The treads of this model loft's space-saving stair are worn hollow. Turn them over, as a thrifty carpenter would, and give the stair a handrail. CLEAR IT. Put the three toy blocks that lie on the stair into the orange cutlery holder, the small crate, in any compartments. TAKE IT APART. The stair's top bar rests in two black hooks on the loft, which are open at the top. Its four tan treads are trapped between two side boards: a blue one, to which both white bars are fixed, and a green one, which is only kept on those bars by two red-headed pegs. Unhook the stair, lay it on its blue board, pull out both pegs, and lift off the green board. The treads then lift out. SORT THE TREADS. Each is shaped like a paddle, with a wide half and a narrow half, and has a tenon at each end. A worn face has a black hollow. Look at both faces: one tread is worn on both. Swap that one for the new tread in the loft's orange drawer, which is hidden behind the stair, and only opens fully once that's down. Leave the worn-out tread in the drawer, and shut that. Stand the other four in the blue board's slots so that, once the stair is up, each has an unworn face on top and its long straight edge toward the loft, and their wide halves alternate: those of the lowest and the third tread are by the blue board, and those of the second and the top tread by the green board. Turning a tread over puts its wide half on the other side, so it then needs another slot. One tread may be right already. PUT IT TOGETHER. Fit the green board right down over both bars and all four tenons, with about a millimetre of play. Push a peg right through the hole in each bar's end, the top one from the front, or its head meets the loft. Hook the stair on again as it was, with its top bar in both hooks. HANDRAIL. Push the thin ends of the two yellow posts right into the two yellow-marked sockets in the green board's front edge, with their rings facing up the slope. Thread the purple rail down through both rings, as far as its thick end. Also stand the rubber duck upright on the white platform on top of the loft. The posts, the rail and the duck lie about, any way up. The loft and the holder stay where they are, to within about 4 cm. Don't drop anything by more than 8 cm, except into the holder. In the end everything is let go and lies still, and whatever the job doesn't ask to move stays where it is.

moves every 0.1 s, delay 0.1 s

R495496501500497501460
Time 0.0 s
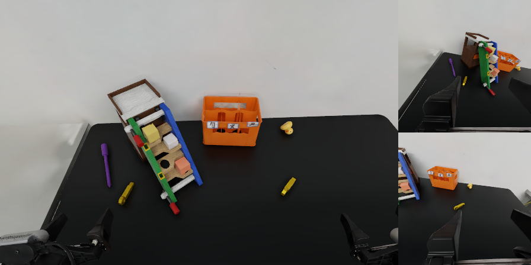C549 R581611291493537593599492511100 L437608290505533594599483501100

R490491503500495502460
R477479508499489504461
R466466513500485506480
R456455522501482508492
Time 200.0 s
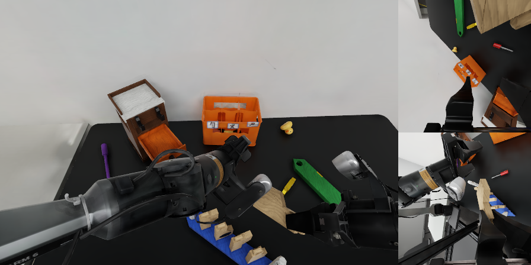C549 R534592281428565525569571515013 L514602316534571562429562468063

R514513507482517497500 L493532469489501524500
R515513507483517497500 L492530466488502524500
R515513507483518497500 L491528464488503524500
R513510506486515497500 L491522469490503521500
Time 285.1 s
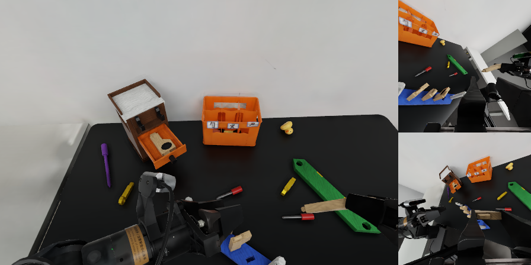C549 R556579284448555565582555518048 L510586283584532543552432448043

R502500501 L504533502509508524500
L503533501508509524500
L502533500508510524500
L501533500507511524500
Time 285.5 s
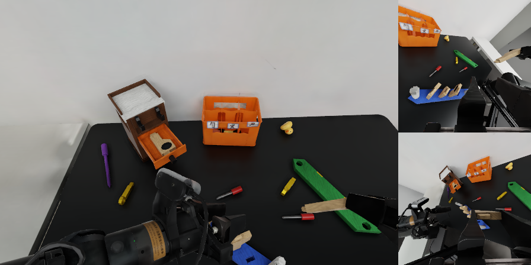C549 R556579284448556565582555518048 L511595284579547539561451437043

L500533500507512524500
L499533499506513523500
L497532499506514523500
L496532498505514522500
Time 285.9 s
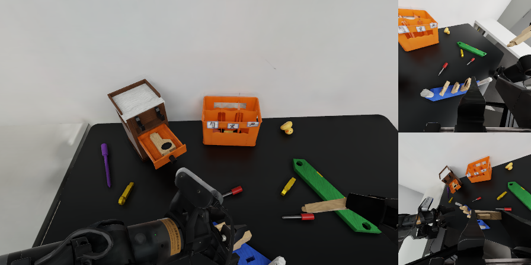C549 R556579284448556565582555518048 L512604284570562534561473425043

L496531496503514521500
L495530495502515521500
L494530495501516521500
L494530494501516519500
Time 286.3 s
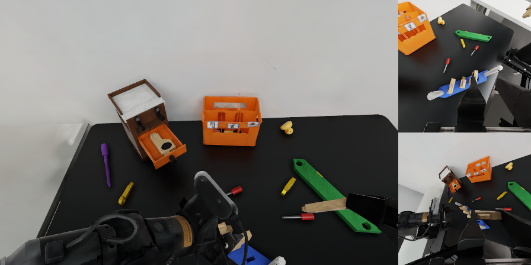C549 R556579284448556565582555518048 L511612283560575527551490415043

L494529494500515517500
L496521495499510512500
L498518496498506508500
L501517497498503506500
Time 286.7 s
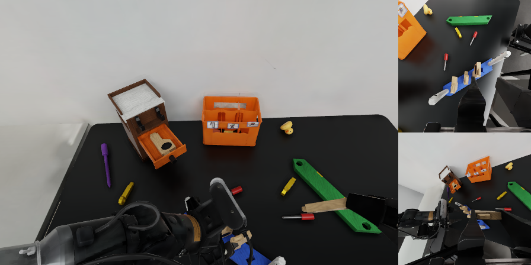C549 R556579284449556565582555518048 L510618282551583520538499407043

L501517498498502505500
L502515499498502504500
L502512500499502503500
L503511500
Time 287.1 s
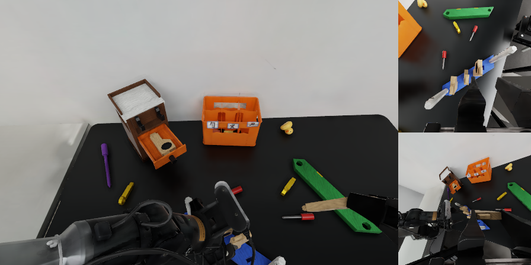C549 R556579284449555566582555518048 L511623282548586518536500407043

L504511500
L504511500
L503508500
L502506499
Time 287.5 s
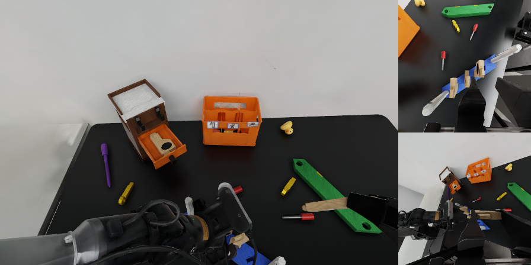C549 R556579284449555566582555518048 L512625283547586518535501406043

L500505498
L500504498
L500504498
L500504498
L500504498
L500504498
L500504498
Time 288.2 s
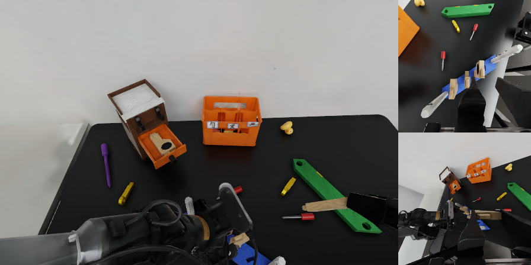C549 R556579284449555566582555518048 L512625283547586518535501406043

L500503498
L500502499
L500502499
L500502499
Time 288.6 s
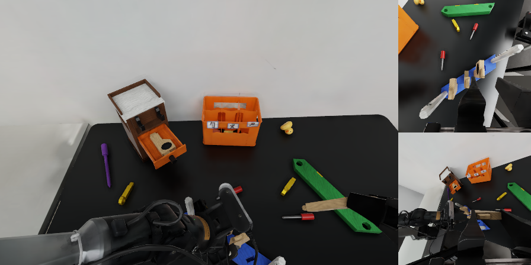C549 R556579284449555566582555518048 L512626283547587518535500406043

hold
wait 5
L501502499500500500495
L502504500500500500495
L505508501500500500490
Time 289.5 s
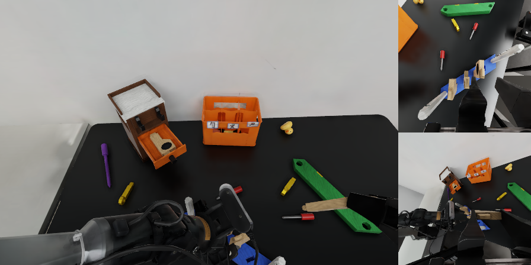C549 R556579284449555566582555518048 L512626283547587517535500406040

L507512501500500500490
L509514502501500500493
L510513502
L507508502
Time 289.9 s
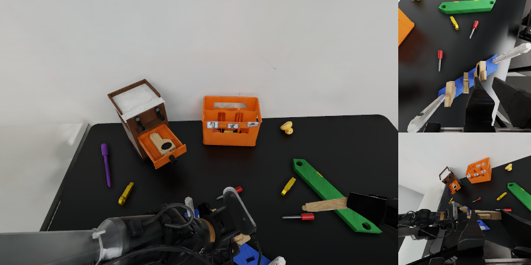C549 R556579284449555566582555518048 L514631283546587517535500406029

L506506503
L506505503
L506506503
L506506502
